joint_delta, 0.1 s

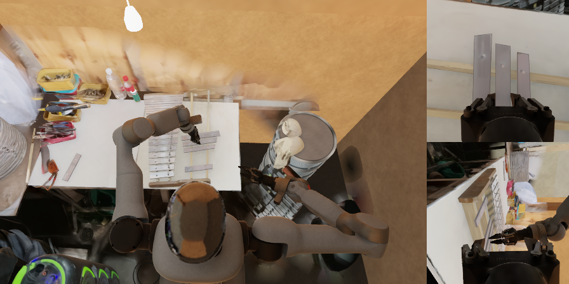R joints -26 5 -57 108 -48 23 33, 369 -182 181, 43 87 -25, 9 23 97, 74. L joints 151 79 -64 -58 -81 17 40, 596 40 60, 5 -30 -95, -99 -15 0, 30. Camera -115 -30 1385, 47 -1 -88, 2 -100 2

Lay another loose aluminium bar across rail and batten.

R500500500500500500500501 L500500500499503497501513
